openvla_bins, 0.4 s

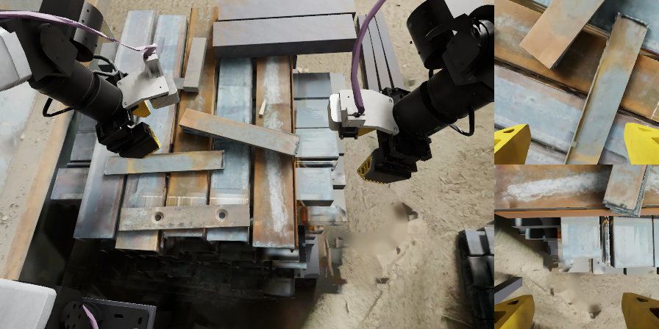R 173 -22 483, -36 38 85, 3 -91 42, 61. L -169 -62 552, 39 28 88, 37 83 -43, 66. Camera 554, -5 -41 -91

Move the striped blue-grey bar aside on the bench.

129 138 145 120 135 130 168 128 152 154 131 150 169 177
